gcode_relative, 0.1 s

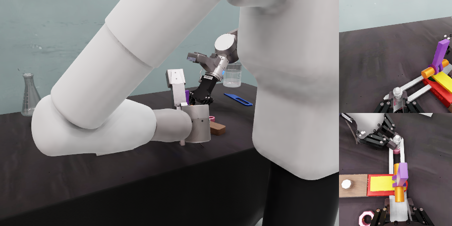R 495 -67 26, -18 62 -77, 96 28 0, 33. L 456 59 24, 92 -22 -34, -23 -97 0, 16. Camera -321 454 366, 83 -44 -34, -46 -89 0

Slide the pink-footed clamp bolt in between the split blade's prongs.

T1 G91 G1 X0.0 Y0.0 Z0.0 A0.0 B0.0 C0.0 S0.0
T2 G91 G1 X0.9 Y-3.1 Z0.2 A0.0 B0.0 C0.0 S13.4
